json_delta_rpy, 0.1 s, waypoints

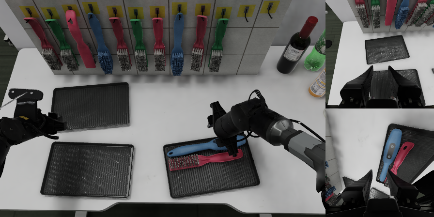R 305 -117 100, 19 21 -96, -91 -33 -25, 38. L 310 336 169, 56 -4 -83, -7 -100 1, 38. Camera -6 -2 853, 46 4 -89, 3 -100 -3

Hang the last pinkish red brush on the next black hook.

{"right": {"position": {"x": -30.1, "y": 4.1, "z": -15.0}, "rotation": {"roll": -4.6, "pitch": 9.4, "yaw": -7.9}}, "left": {"position": {"x": 0.8, "y": 0.0, "z": 0.1}, "rotation": {"roll": 0.1, "pitch": 0.1, "yaw": -0.2}}}
